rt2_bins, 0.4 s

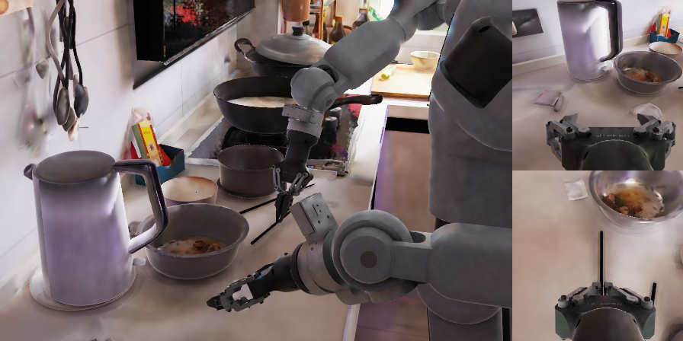R 405 -62 18, 4 51 -86, 100 -8 0, 6. L 303 335 110, 79 -22 -56, -27 -96 0, 102. Camera -86 1026 655, 41 -82 -40, -89 -45 1

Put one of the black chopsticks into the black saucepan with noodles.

0 129 128 162 128 127 128 255 128 128 128 128 128 128 0
